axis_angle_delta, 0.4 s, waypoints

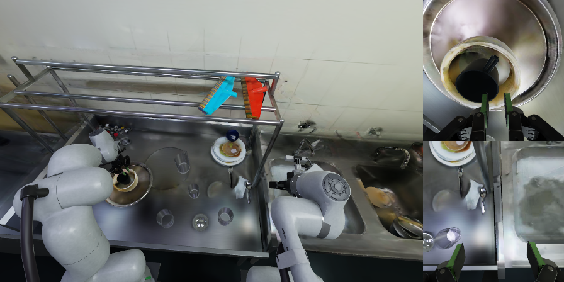R 348 -351 398, 48 1 -88, 1 -100 0, 88. L 524 521 134, -2 -8 -100, 87 -49 2, 25. Camera -40 -49 1096, 67 3 -74, 6 -100 2

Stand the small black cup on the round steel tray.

left position: 0.4 0.5 -4.5; rotation: -0.23 -0.91 -0.35 0.8; gripper: 2.5
